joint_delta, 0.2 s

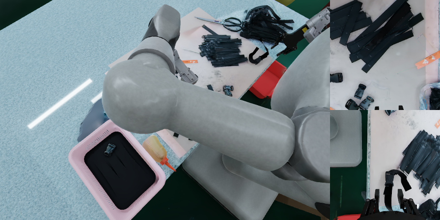R joints -70 39 50 -123 -4 -24 62, 185 -341 98, 31 49 -81, 93 2 37, 36. L joints -102 24 123 -82 11 -40 -55, 440 137 112, -1 1 -100, 11 99 1, 39. Camera 126 444 795, 28 -28 -92, -71 -70 0

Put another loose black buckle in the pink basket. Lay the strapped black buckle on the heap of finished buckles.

R500500500500500499500499 L547407472578625393586501
